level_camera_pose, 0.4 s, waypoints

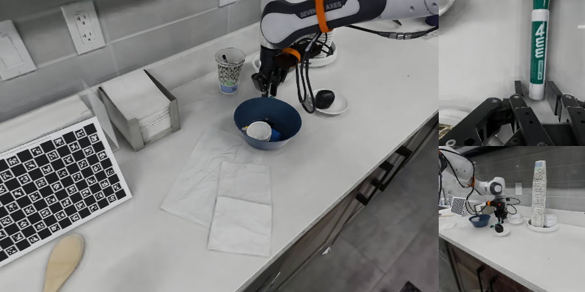R 163 575 743, 4 100 -6, -80 0 -60, 32. Camera 592, 1 74 67, 100 -1 0
R541644436504600494420500440032

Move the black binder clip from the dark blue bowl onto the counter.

R541628435504600496414501449033
